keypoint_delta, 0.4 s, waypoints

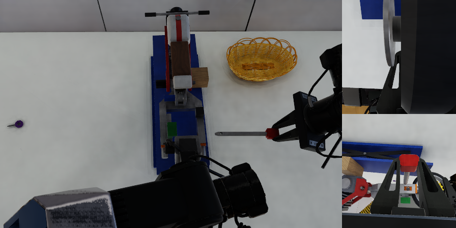R 217 572 245, -50 87 7, -2 7 -100, 22. L 30 604 135, -1 94 35, 100 0 5, 22. Camera 684, 0 89 45, 100 0 0

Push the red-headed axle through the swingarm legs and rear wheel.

R489493503495500486500499499 L500500500478500499522500501
